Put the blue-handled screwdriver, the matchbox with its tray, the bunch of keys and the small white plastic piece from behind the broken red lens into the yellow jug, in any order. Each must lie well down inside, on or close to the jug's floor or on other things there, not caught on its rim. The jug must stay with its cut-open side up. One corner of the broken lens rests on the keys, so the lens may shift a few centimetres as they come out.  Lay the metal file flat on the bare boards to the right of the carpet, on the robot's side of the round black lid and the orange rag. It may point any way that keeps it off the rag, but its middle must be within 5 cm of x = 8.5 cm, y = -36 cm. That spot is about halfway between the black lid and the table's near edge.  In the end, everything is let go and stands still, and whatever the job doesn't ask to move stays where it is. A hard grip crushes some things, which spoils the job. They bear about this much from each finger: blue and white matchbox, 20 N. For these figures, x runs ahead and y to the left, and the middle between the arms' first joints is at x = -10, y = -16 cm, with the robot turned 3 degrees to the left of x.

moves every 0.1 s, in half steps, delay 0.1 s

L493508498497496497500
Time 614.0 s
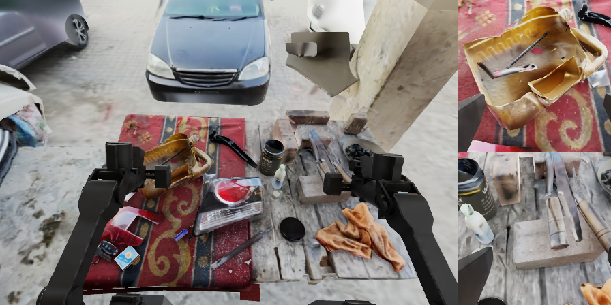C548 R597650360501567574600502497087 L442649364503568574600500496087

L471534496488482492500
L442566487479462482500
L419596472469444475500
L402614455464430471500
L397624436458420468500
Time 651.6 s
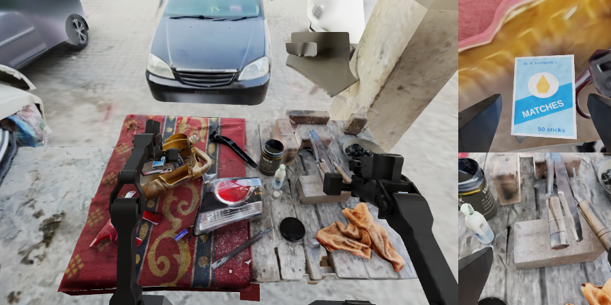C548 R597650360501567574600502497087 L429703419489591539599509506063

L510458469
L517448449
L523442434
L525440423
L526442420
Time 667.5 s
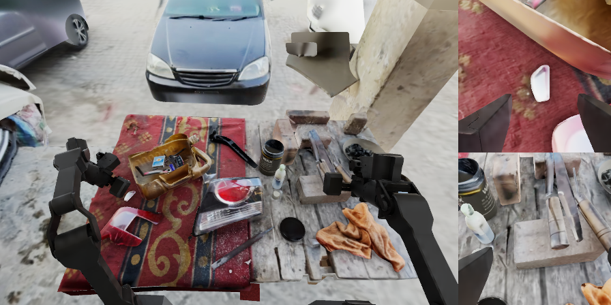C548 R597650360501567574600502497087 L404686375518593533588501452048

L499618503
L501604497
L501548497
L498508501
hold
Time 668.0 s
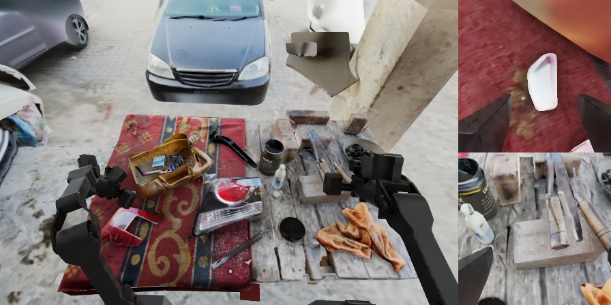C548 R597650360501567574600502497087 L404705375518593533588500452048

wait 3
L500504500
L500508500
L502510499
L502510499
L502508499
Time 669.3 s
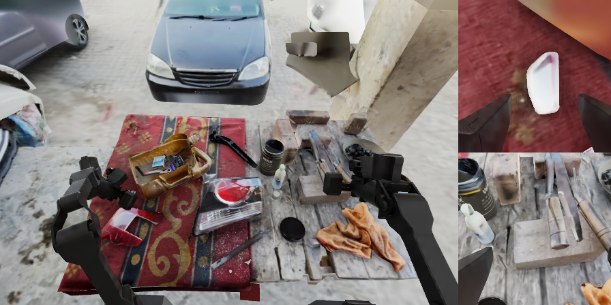C548 R597650360501567574600502497087 L404708375518593533588501452048

L501510502
L500506500
L500508500
L503510501
L503510503
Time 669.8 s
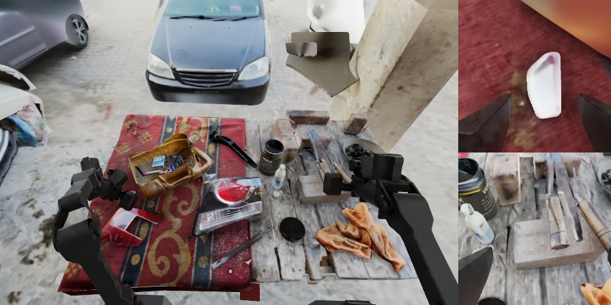C548 R597650360501567574600502497087 L404709376518593534588501452048

L501510504
L501510504
L501510504
L501506502
hold
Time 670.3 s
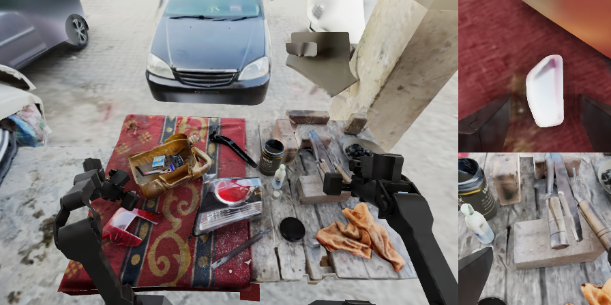C548 R597650360501567574600502497087 L405711376518593534588501452048

hold
hold
hold
L500500500
L500500500
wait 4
L500500500502500499494
L500500500500500500494
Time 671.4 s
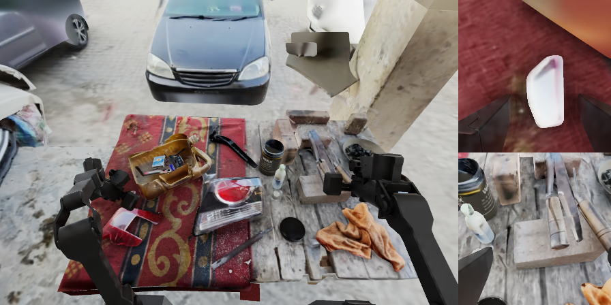C548 R597650360501567574600502497087 L405711377518593533588501452046

L500500500500500500489
L500500500500500500489
L501500502500500500489
L499502498500500500489
L499500498500500500494
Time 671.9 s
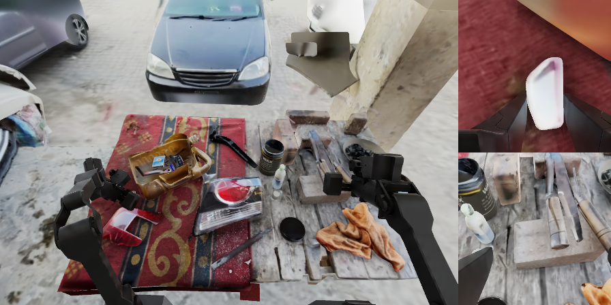C548 R597650360501567574600502497087 L405711377518592534588500452025

L497500499500500500489
L499502498500500500489
L500500500500500500494
L502500499500500500489
L500498500500500500494
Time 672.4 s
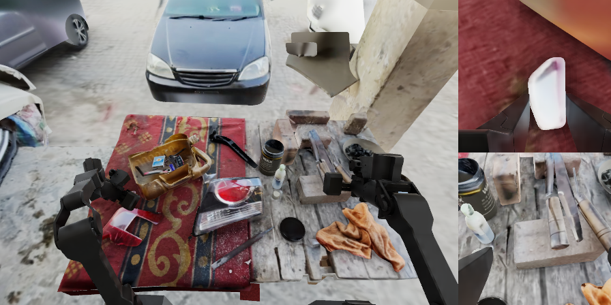C548 R597650360501567574600502497087 L405711377518592534588501452022

L501500502500500500494
L500498500500500500494
L500500500500500500505
hold
hold
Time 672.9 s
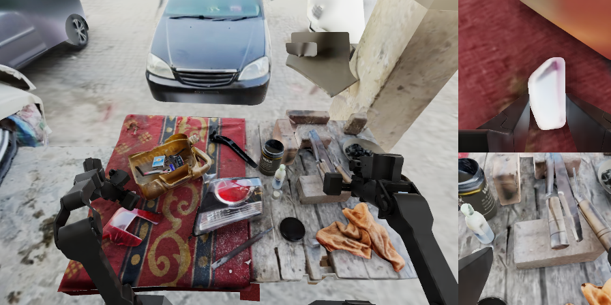C548 R597650360501567574600502497087 L405711377518592534588501452022

L499490496
L497480492
L496456489
L493438488
L496414495
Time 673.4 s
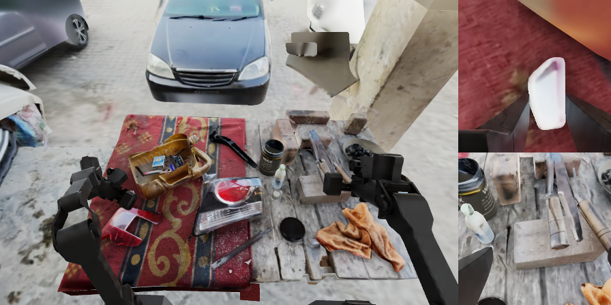C548 R597650360501567574600502497087 L404706375518593533588500453022

L503400503
L520394518497494499500
L533400531495486498500
L546420543489474493500
L546436549485466493500
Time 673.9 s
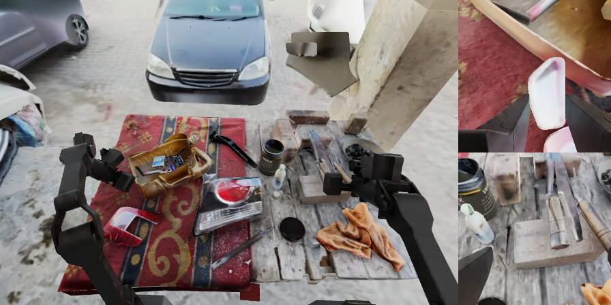C548 R597650360501567574600502497087 L408682379516593532591498458022

L539454541483464494500
L531464533485466495500
L514482516492480496500
L504496505497494499500
L498500501
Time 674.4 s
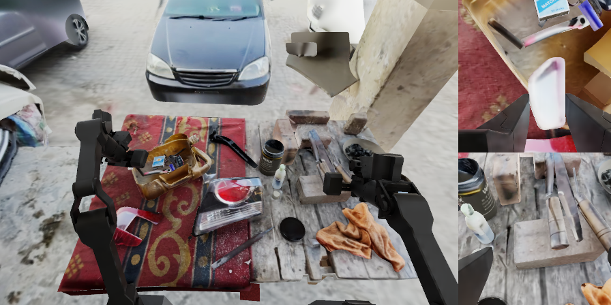C548 R597650360501567574600502497087 L416674387513596524598491482022

hold
hold
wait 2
L520528531
L564598592
L612658629
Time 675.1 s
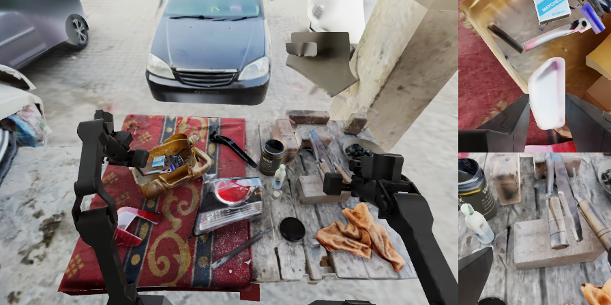C548 R597650360501567574600502497087 L418678392513596525598492481022

L606644602
L555568544
L507510512
L494496502
hold
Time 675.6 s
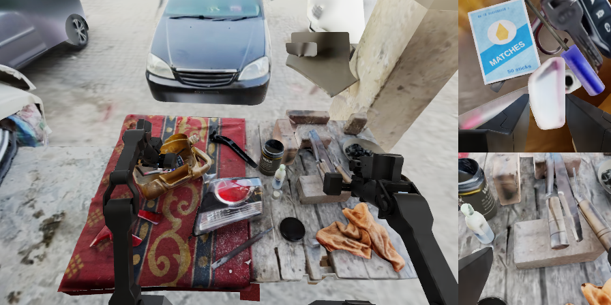C548 R597650360501567574600502497087 L434700407513596525598492482022

hold
hold
hold
L500500500500500500525
L500500500500500500525
L500500500500500500516
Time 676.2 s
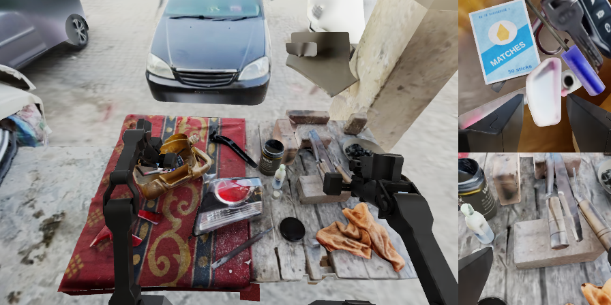C548 R597650360501567574600502497087 L434700407512596525598492482040

hold
hold
hold
hold
L500490500504500500500
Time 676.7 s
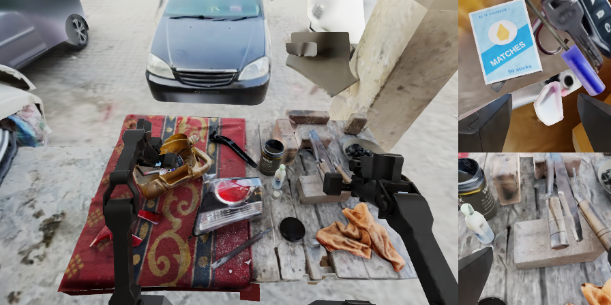C548 R597650360501567574600502497087 L434700407512596525598492482048

L500482500506500500500
L501464502513500500500
L500452500515500501500
L500432500519500499500
L500418500520500501500
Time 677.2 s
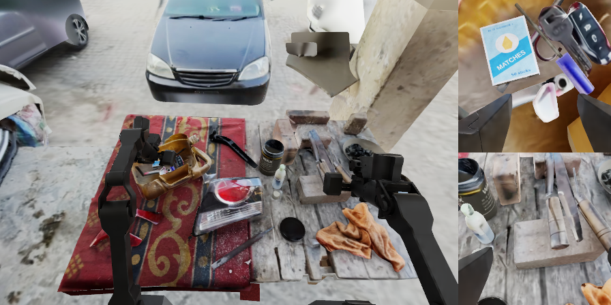C548 R597650360501567574600502497087 L434693408512594533598494481048

L499406498522500501500
L502402499522500501500
L500410500522500501500
L500418500519500499500
L502440499515500499500
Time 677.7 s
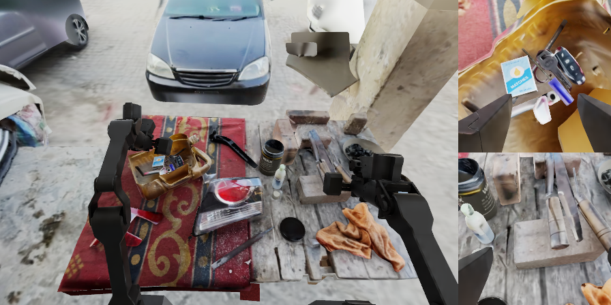C548 R597650360501567574600502497087 L434670408511586549598498480048

L502452499511500500500
L499476498
L500490500
hold
hold
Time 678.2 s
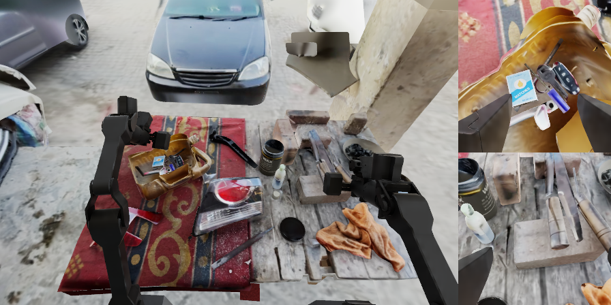C548 R597650360501567574600502497087 L434662408511583555598499480048

R492502503497496499500
R473508508493488494500
R445516512488474490500
R416524514483458483500
R390532513479446478500
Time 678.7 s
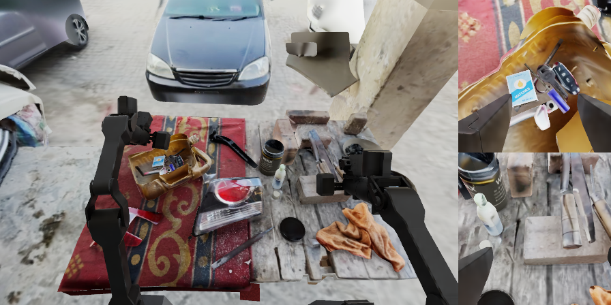C548 R589652361495572569600498509087 L434662408511583554598499480048

R367540504476436475500
R348548492474428471500
R335554476475420467500
R326558456476412464500
R324562433478408463500
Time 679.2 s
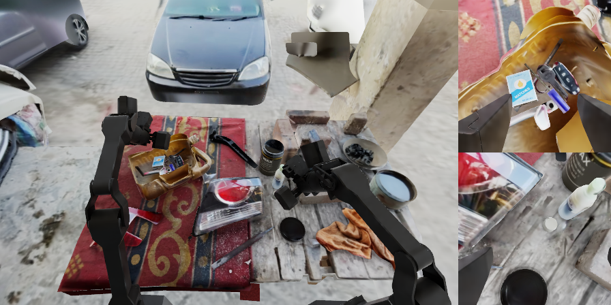C548 R553664359479588543573485567087 L434662408511583554598499480048

R331566413480406463500
R344568396482408464500
R361566383483410466500
R381562375486416469500
R404556378487422471500
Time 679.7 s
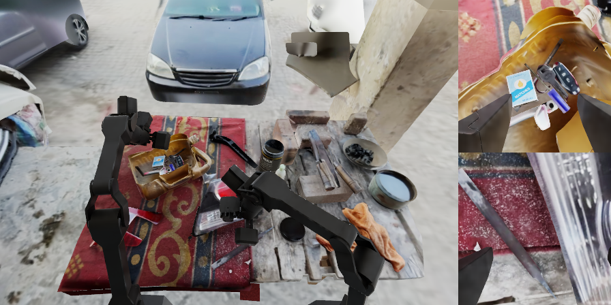C548 R513680335486598511497489599087 L434662408511583554598499480048

R425550389490432474500
R446540405492446479500
R465530428495460487500
R480518458497476492500
R492506484499490496500
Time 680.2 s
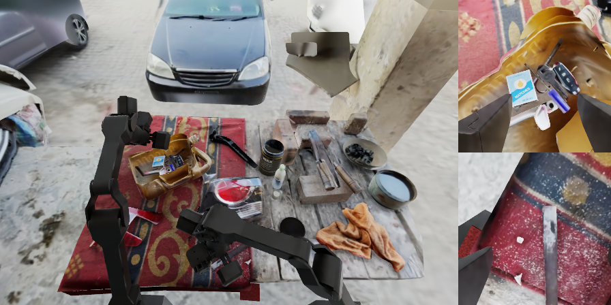C548 R498691311502600500449501586087 L434662408511583554598499480048

hold
hold
hold
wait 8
R499520503
R497566503
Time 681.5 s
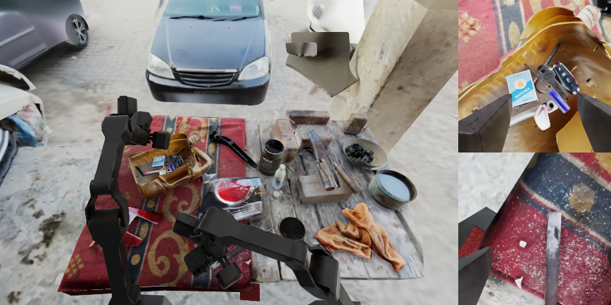C548 R498692310503600499447502584087 L434662408511583554598499480048

R501602504
R506588500
R506544500
R500508500
hold
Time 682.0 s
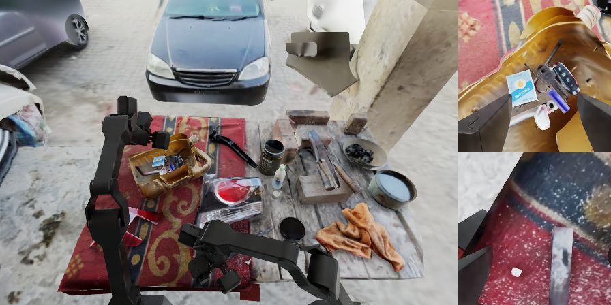C548 R498708310503600499447502585087 L434662408511583554598499480048

hold
hold
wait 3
R500504500501500502475
R498508501501500502475
R500510500500500500488
